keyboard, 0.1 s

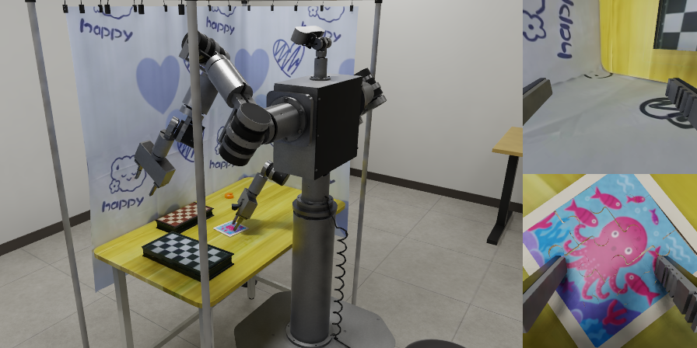R -114 883 1781, -48 88 -7, -14 0 99, 59. L -413 593 1514, -45 82 35, 66 57 -48, 78. Camera 901, 0 34 94, 100 0 0

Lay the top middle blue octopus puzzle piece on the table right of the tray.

R> d3 x1
